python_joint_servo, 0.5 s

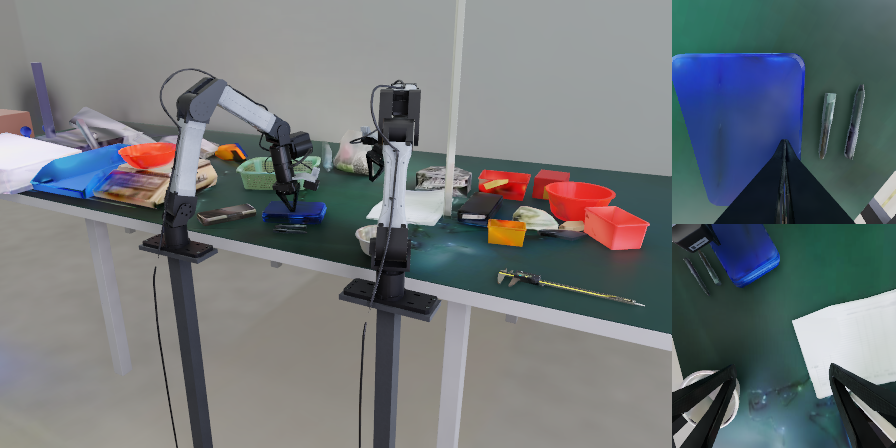R joints 19 123 122 -79 -19 -60, 411 -114 163, 5 36 -93, 99 -17 -1, 97. L joints -25 105 72 -49 7 44, 315 139 49, 6 -17 -98, -94 -34 0, 0. Camera -938 -675 559, 83 44 -36, 46 -89 -1
right.servo_j([0.328, 2.154, 2.130, -1.374, -0.332, -1.047])
right.gripper.move(0.097)
left.servo_j([-0.444, 1.838, 1.254, -0.857, 0.119, 0.773])
left.gripper.move(0.000)

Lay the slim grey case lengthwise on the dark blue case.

right.gripper.move(0.098)
left.servo_j([-0.415, 1.787, 1.346, -1.028, 0.108, 0.752])
left.gripper.move(0.015)
